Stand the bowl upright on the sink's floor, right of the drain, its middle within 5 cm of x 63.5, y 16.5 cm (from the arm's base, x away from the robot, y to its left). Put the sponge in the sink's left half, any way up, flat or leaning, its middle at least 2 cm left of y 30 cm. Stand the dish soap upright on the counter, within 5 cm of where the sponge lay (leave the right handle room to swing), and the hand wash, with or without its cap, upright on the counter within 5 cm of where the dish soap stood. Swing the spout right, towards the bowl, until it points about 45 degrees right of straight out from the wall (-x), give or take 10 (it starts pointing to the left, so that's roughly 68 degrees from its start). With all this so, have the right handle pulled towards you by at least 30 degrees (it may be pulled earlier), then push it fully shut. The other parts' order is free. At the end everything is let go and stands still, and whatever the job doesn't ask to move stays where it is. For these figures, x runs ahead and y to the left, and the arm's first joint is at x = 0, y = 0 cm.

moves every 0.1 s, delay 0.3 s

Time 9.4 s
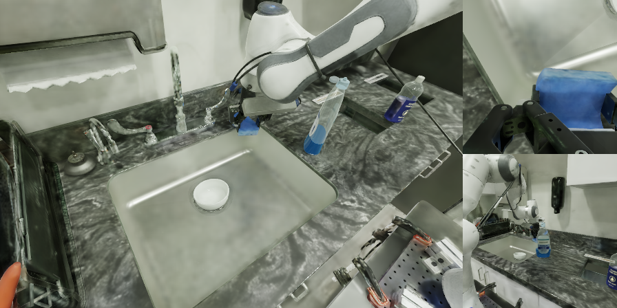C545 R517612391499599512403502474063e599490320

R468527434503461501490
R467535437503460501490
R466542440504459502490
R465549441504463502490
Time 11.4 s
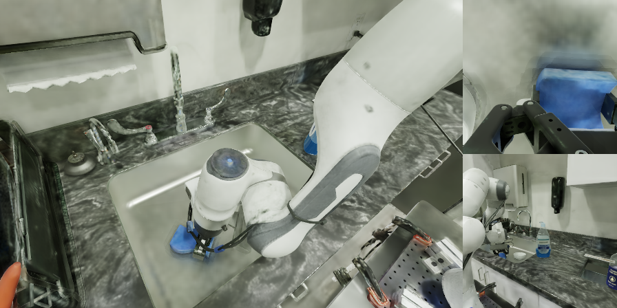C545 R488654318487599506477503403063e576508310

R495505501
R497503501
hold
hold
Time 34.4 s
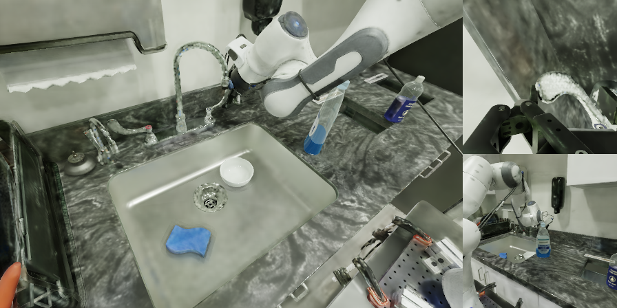C545 R497600421462579547503553415066e595497324

R522512472
R523512466498501498500
R523511461498501497500
R519511459497501497500
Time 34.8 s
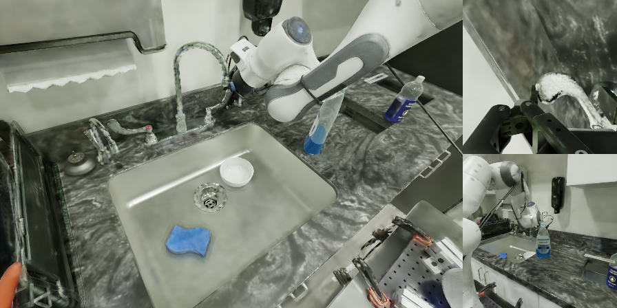C545 R498600420460577549503555416066e594496323

R515511459497501497500
R510511467497500498500
R506511475
R508502478
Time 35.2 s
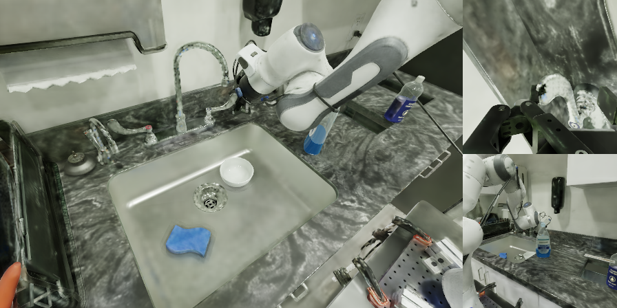C545 R503600413460577550502555417066e595492318

R511494478
R515485476
R518477474
R518473474
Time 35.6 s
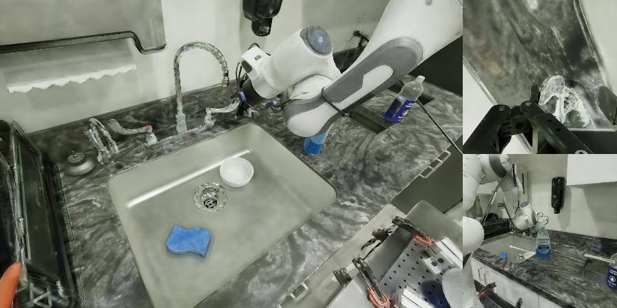C545 R505600407460578549502554416066e596488314

R518472476
R514481483
R510489490499501497500
R507497496499501497500
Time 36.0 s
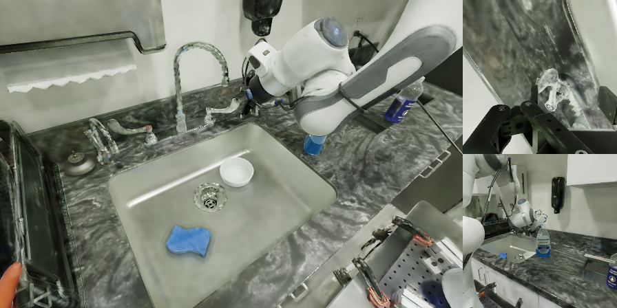C545 R509593400459578548503554416066e600482309

R504501499500501497500
R502502501500501497500
R500501502500501497500
hold
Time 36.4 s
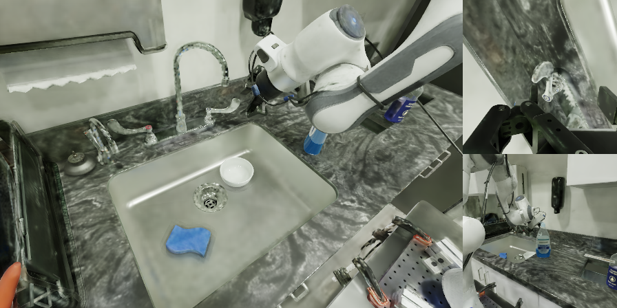C545 R511590397459578548502553415066e604479306

R498499503
R498498504
R498498504
R498499502
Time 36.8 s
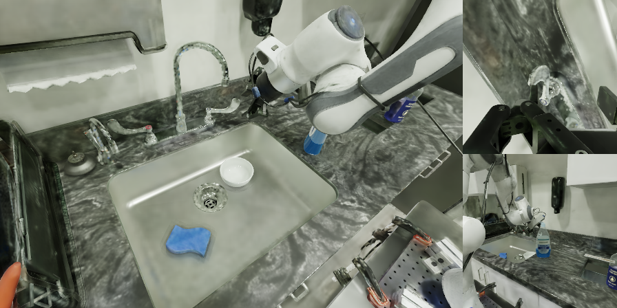C545 R512591396461579548503553415066e603479305

R498500501
hold
hold
hold
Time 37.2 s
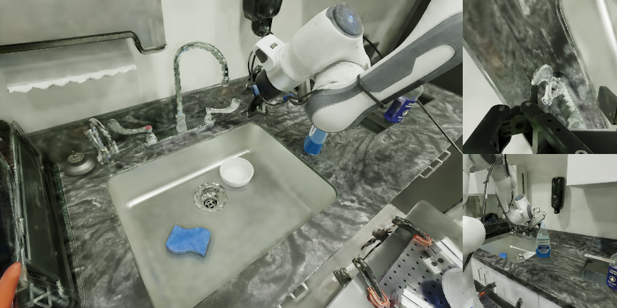C545 R512590397462579548503553415066e603479305

hold
R506496499499501495500
R512490497498502491500
R520480494497503485500
R527471491496503480500
R534466489496504476500
R538465488496503474500
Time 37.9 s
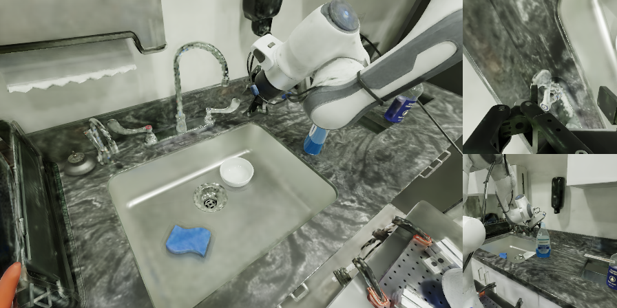C545 R514590397468582548505552415066e604478304

R541467487496503472500
R542469488495503472500
R541471488493502471500
R540472488492502470500
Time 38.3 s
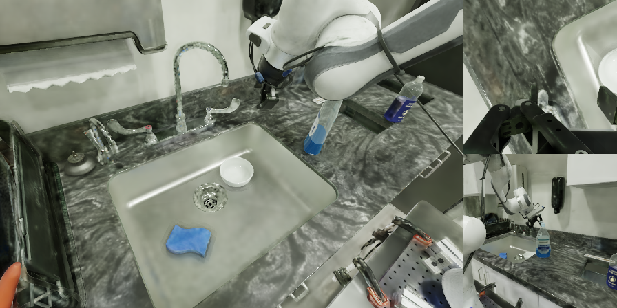C545 R524581395493589545511546412066e610474299

R537471487490502470500
R533471486489503470500
R529471486488503469500
R526472487487503468500
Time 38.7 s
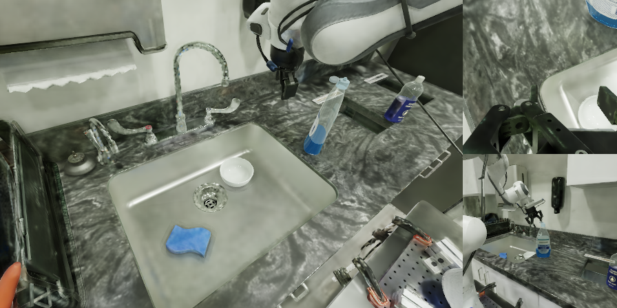C545 R539571392524589539517536408066e612472297

R522475488487503467500
R520477489486504466500
R514485492487503470500
R509492496489502475500
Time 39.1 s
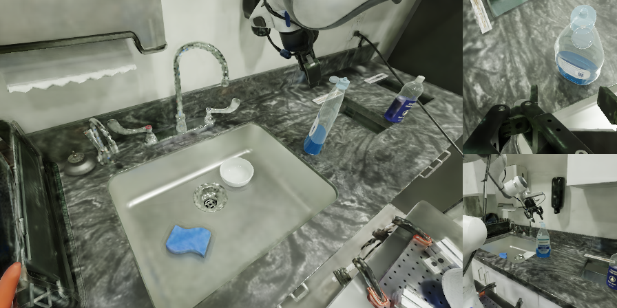C545 R553559387554580527519520404066e607474297

R500501500491500484500
R495505502493499492500
R492507503494498497500
R493506503495497499500
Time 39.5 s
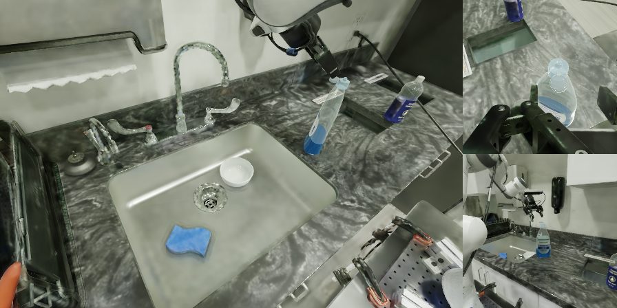C545 R561552383577562516516506402066e598480300

R494506502495497500500
R495507502495497500500
R496507502496498500500
R497507501497499501500
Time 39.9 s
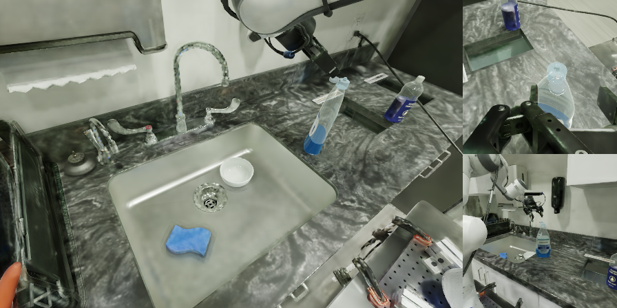C545 R561551383580558515516504401066e594483301

R498505501
R498504500
R498502499
R498502498
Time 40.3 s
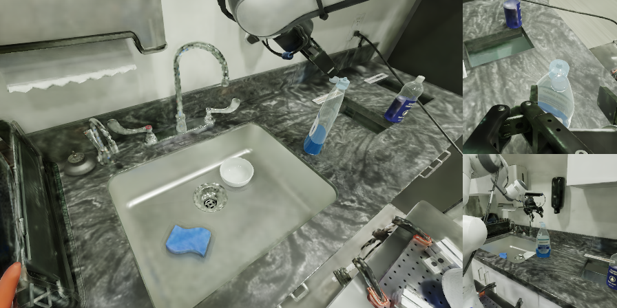C545 R560552384580558515518500402066e593484302

R498502498
R499502498
R499501499
hold
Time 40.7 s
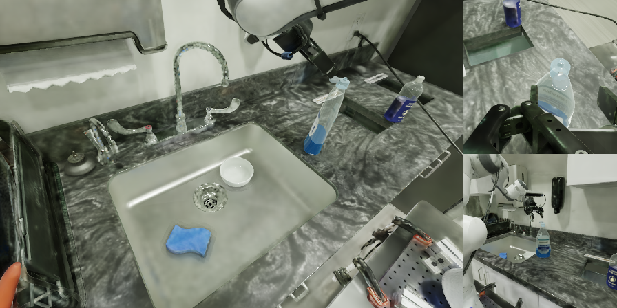C545 R560553384580558514518500402066e593485302

hold
hold
R507504501501497500500
R513507501501494500500
